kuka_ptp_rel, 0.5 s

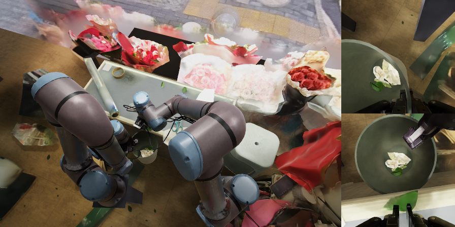R joints 127 -64 110 -136 -90 65, 365 135 14, 0 0 -100, 47 88 0, 13. L joints 52 -68 163 -187 -93 -48, 261 251 -76, 0 -7 -100, -18 98 -7, 5. Camera -81 -23 1033, 46 3 -89, 2 -100 -2

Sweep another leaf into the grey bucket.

R: PTP_REL {A1 0.98, A2 -0.14, A3 0.30, A4 -0.11, A5 0.00, A6 1.15}
R: GRIP(14.3)
L: GRIP(0.5)
